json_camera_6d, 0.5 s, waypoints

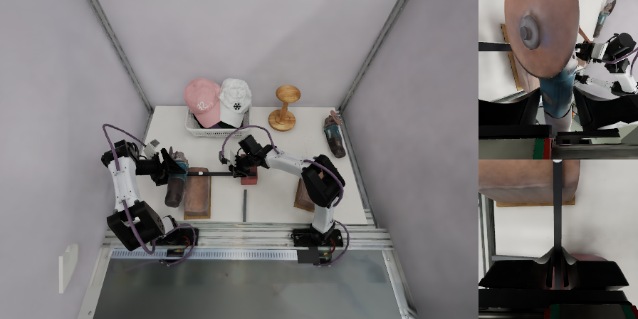R -22 68 991, -70 38 61, -3 -86 51, 14. L -246 61 845, 67 2 74, 64 -53 -56, 67. Camera 964, -1 -51 -86
{"right": {"position": [-0.022, 0.068, 0.991], "rotation": [-0.716, -0.343, -0.608, -0.025, -0.858, 0.513], "gripper": 0.014}, "left": {"position": [-0.246, 0.061, 0.845], "rotation": [-0.385, -0.845, 0.371, 0.636, -0.534, -0.557], "gripper": 0.067}}

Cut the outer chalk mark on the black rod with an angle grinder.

{"right": {"position": [-0.022, 0.068, 0.991], "rotation": [-0.715, -0.345, -0.608, -0.024, -0.857, 0.514], "gripper": 0.000}, "left": {"position": [-0.229, 0.077, 0.842], "rotation": [-0.373, -0.810, 0.452, 0.565, -0.585, -0.582], "gripper": 0.026}}
